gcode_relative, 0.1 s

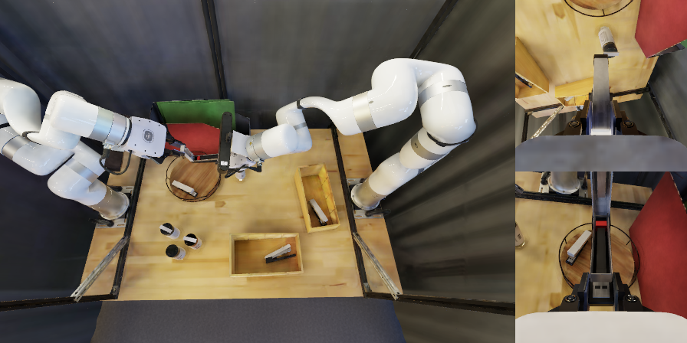R 65 54 279, 18 70 -70, 98 -7 18, 23. L 56 169 370, 10 -64 -76, 98 -6 18, 21. Camera -328 -60 1002, 43 -1 -90, -4 -100 0

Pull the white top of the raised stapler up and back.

T1 G91 G1 X-0.4 Y0.1 Z0.1 A0.0 B0.0 C0.0 S0.0
T2 G91 G1 X1.0 Y7.2 Z-2.2 A-2.0 B0.4 C-0.1 S19.5
